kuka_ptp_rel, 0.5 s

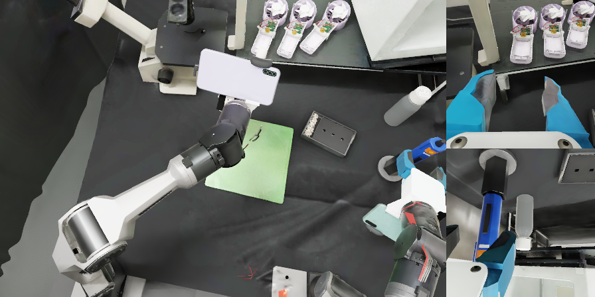R joints -27 53 -38 -1 32 -45, 299 -457 174, 67 -36 -64, 46 89 -2, 61. L joints -47 108 -97 56 43 72, 507 -57 201, 86 -20 -48, -22 -97 1, 51. Camera 58 -14 881, 33 2 -94, 7 -100 0

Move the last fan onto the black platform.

R: PTP_REL {A1 -0.35, A2 -2.27, A3 -1.11, A4 0.61, A5 4.55, A6 -0.64}
R: GRIP(62.3)
